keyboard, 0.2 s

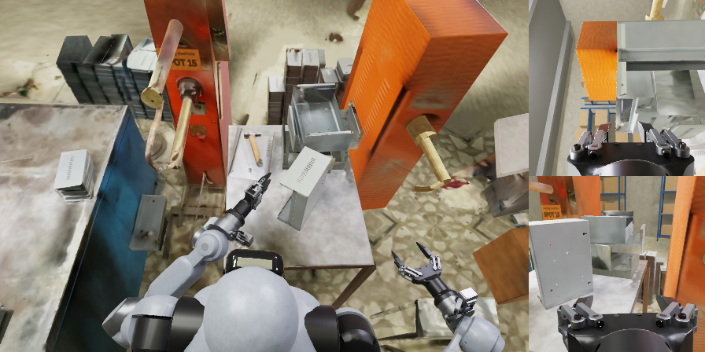R 453 964 375, -30 26 92, 95 0 31, 90. L 21 900 594, 58 0 82, 1 100 -1, 40. Camera 1181, 1 83 56, 100 -1 0

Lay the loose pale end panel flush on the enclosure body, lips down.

L> a10 w2
